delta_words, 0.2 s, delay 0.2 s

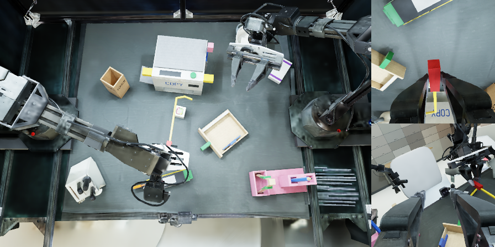R 146 641 270, -44 -8 -89, -87 30 40, 34. L -53 780 116, 8 97 21, -99 6 12, 15. Camera 906, 0 97 25, 100 0 0

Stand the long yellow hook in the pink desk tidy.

R right 0 tipaway 0 close 1 L right 37 up 44 near 32 tipaway 17 cw 3 tipright 10 close 15
